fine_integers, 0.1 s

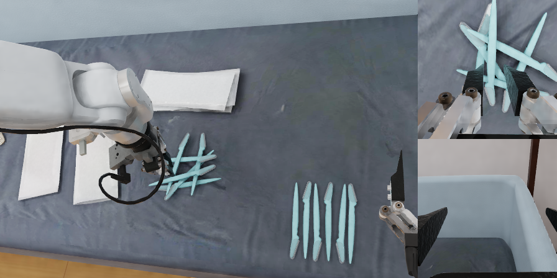R 373 -273 373, 100 3 3, 3 -100 -3, 97. L 465 198 60, 0 0 -100, 94 34 0, 21. Camera 149 -199 858, 41 34 -84, 16 -94 -30
37276,-27294,37330,-21613,79,-22224,9740,46516,19767,5955,17986,25757,40,2099

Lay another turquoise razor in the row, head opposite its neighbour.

37276,-27294,37329,-21613,79,-22223,9740,46786,18807,3438,17969,25771,-34,2296
